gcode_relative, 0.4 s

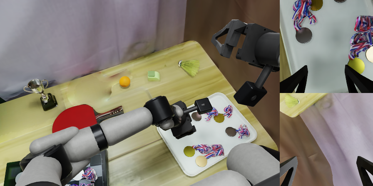R 277 -256 449, 79 3 -61, 30 85 43, 89. L 279 -216 77, -7 -50 -86, -99 16 -1, 57. Camera 19 72 825, 50 -22 -84, -40 -92 0

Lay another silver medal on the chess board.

T2 G91 G1 X33.1 Y-82.1 Z-8.7 A-6.4 B-1.0 C-10.2 S58.1
